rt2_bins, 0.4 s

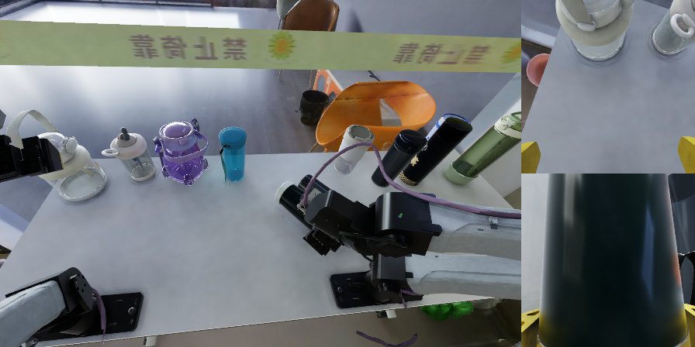R 148 -212 62, 60 2 -80, 57 -71 41, 80. L 185 378 236, 46 17 -87, 35 -94 0, 93. Camera -95 -5 542, 64 -10 -76, -10 -99 5

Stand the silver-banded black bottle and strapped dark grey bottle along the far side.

0 148 130 158 80 135 152 149 128 128 128 128 128 128 2
